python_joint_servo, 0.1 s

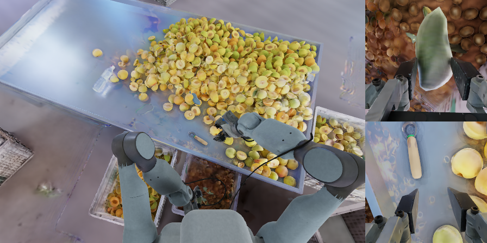R joints -102 -69 50 101 125 -26 -19, 512 -98 491, 20 32 -92, 74 -67 -7, 37. L joints 129 83 -59 -132 -18 28 5, 238 5 292, 12 -30 -95, -21 92 -32, 38. Camera 73 59 1528, 46 2 -89, 0 -100 -2
right.servo_j([-1.776, -1.203, 0.875, 1.756, 2.188, -0.457, -0.336])
right.gripper.move(0.037)
left.servo_j([2.250, 1.447, -1.031, -2.306, -0.307, 0.483, 0.094])
left.gripper.move(0.038)

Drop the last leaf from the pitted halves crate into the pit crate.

right.servo_j([-1.845, -1.238, 0.862, 1.610, 2.176, -0.453, -0.431])
right.gripper.move(0.038)
left.servo_j([2.356, 1.466, -1.081, -2.234, -0.199, 0.492, 0.185])
left.gripper.move(0.000)
